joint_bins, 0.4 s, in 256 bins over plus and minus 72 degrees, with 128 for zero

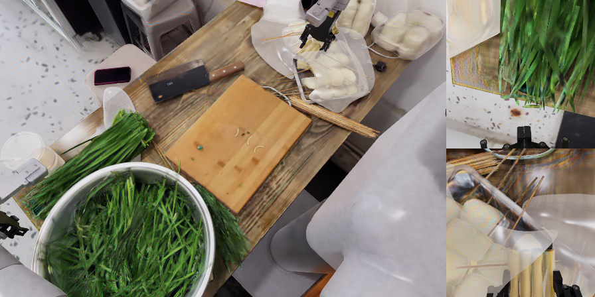R joints 56 72 -76 -76 17 -7 70, 379 -395 56, -1 38 -93, 100 5 1, 49. L joints -66 45 59 -37 22 -4 -69, 570 512 66, 28 4 -96, -95 -14 -29, 0. Camera 141 236 751, 27 -27 -92, -72 -69 0

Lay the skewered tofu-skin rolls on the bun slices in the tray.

128 128 128 128 128 128 128 157 128 128 128 128 128 128 128 0
